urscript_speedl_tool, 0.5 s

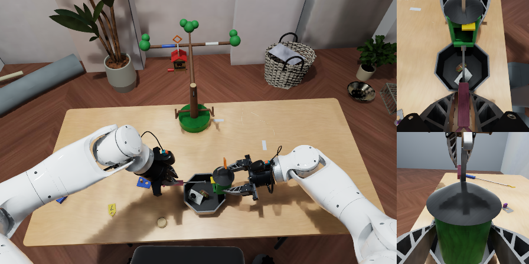R 73 850 401, -94 33 -7, -7 1 100, 56. L -80 819 386, 51 86 4, 10 -1 -99, 14. Camera 974, -1 82 57, 100 1 0

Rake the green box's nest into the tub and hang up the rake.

speedl(in_tool([0.000, 0.000, 0.000, 0.00, 0.00, 0.00]), a=5) # right
rq_move(206) # right
speedl(in_tool([0.000, -0.001, -0.001, -0.01, 0.01, 1.42]), a=5) # left
rq_move(255) # left
